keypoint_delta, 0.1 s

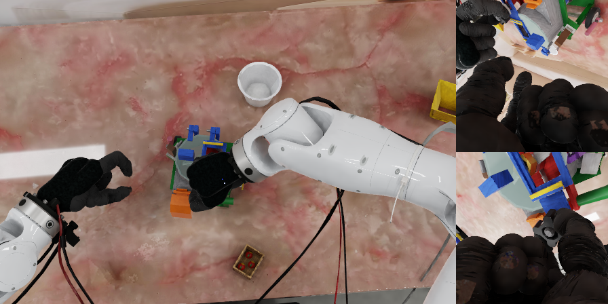R -41 1022 300, -1 100 0, 96 1 28, 22, tips 14 -128 197, 9 -164 196, 8 -122 129, 21 -120 123, 32 -118 111. L -176 947 295, 96 28 1, -4 9 100, 17, tips -4 127 186, -6 160 188, -1 122 126, 9 123 120, 18 125 100. Camera 1214, 0 94 35, 100 0 0

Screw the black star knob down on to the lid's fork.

R501503498506499507491500491t500500500i500499500 L500500500500500504500500495t500500500i500500500m500500500r500500500
